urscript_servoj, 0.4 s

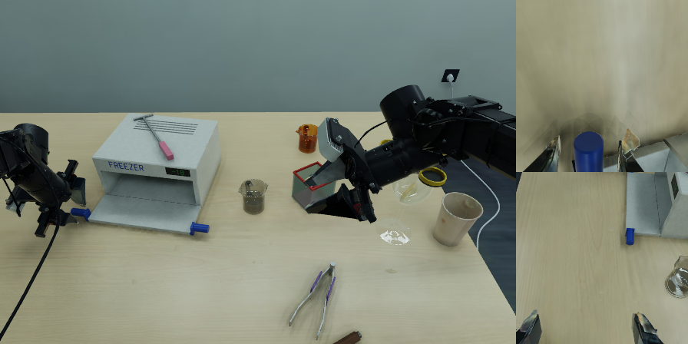R joints 15 106 95 -52 -51 -59, 381 -63 203, 5 83 -56, 100 -6 0, 61. L joints 16 133 113 -50 9 -65, 515 426 23, 32 -6 -94, 93 -16 33, 39. Camera -34 30 605, 76 0 -65, -1 -100 0
servoj([0.2536, 1.8441, 1.6607, -0.9106, -0.8986, -1.0293]) # right
rq_move(79) # right
servoj([0.2759, 2.3278, 1.9720, -0.8764, 0.1571, -1.1312]) # left
rq_move(142) # left

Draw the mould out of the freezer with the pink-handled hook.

rq_move(74) # right
servoj([0.1637, 2.1416, 1.9554, -0.9295, -0.0295, -1.0536]) # left
rq_move(140) # left
